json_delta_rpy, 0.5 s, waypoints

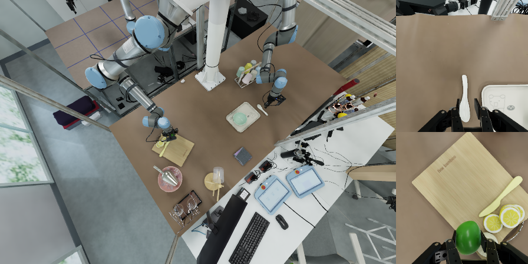R 292 -744 83, 0 -1 -100, -36 -93 0, 51. L 654 142 100, 19 0 -98, -2 -100 -1, 37. Camera 701 -768 1222, -23 19 -95, 64 77 0

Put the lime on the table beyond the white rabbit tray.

{"right": {"position": {"x": 108.9, "y": 159.3, "z": 10.2}, "rotation": {"roll": 0.8, "pitch": -1.5, "yaw": 1.1}, "grip": 0.12}, "left": {"position": {"x": 0.0, "y": 0.1, "z": -0.1}, "grip": 0.41}}
